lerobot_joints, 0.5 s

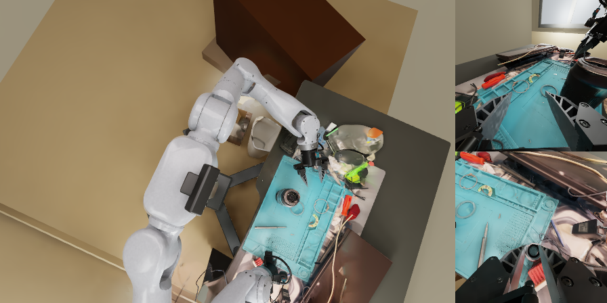R joints 12 -26 -39 -121 115 25 -36, 407 -175 83, 44 16 -88, 36 -93 1, 20. L joints 96 -32 -78 -98 -40 8 -38, 437 196 99, 57 -72 -41, -78 -62 0, 60. Camera 120 14 1039, -7 17 -98, 92 39 0
{"right_j1.pos": 12.3, "right_j2.pos": -26.0, "right_j3.pos": -39.1, "right_j4.pos": -121.1, "right_j5.pos": 115.2, "right_j6.pos": 24.9, "right_j7.pos": -36.1, "right_grip.pos": 24, "left_j1.pos": 95.6, "left_j2.pos": -32.5, "left_j3.pos": -78.4, "left_j4.pos": -98.4, "left_j5.pos": -40.1, "left_j6.pos": 8.3, "left_j7.pos": -38.1, "left_grip.pos": 73}

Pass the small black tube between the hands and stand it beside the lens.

{"right_j1.pos": 10.7, "right_j2.pos": -24.8, "right_j3.pos": -40.6, "right_j4.pos": -119.1, "right_j5.pos": 111.9, "right_j6.pos": 23.9, "right_j7.pos": -33.2, "right_grip.pos": 25, "left_j1.pos": 95.4, "left_j2.pos": -32.6, "left_j3.pos": -78.2, "left_j4.pos": -98.4, "left_j5.pos": -40.0, "left_j6.pos": 8.4, "left_j7.pos": -38.1, "left_grip.pos": 72}
